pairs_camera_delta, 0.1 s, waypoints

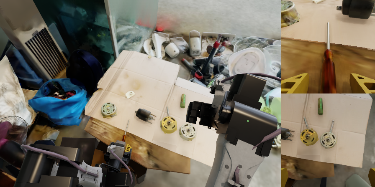R 218 72 533, 11 7 99, 97 19 -12, 94. L -87 242 785, 20 -57 80, 98 18 -12, 47. Camera 811, 0 -53 -85

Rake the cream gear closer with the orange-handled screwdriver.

R: position x=+0 y=+0 z=+0 | L: position x=-1 y=+0 z=+3 rotation rx=-1.1 ry=-0.8 rz=-0.1 grip=-11
